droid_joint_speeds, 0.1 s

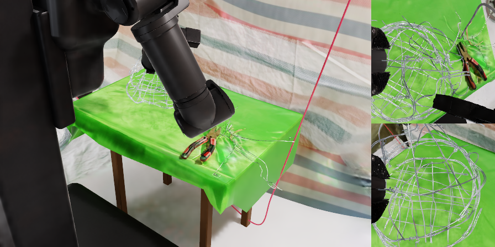R joints -17 -23 55 -134 -112 -28 -83, 330 63 181, 33 46 -82, -68 -49 -55, 1. L joints -70 50 -74 -90 21 12 -79, 451 141 203, -22 -53 -82, -93 37 1, 0. Camera -578 -798 755, 66 52 -54, 62 -78 0

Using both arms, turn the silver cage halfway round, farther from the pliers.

[-0.25, -0.38, -0.34, 0.11, -0.95, 0.75, 0.24, 1.00, 0.09, 0.34, 0.12, -0.59, 0.26, 0.71, 0.46, 1.00]
